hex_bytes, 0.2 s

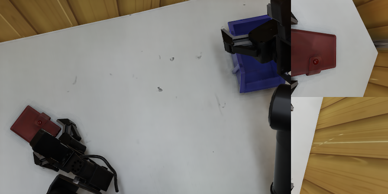R 207 732 309, -40 59 70, 87 1 49, 107. L -253 945 72, -64 64 43, 56 0 83, 91. Camera 954, 0 98 19, 100 0 0

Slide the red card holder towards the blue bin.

80080080080080080000081E7FE7E8800800800615
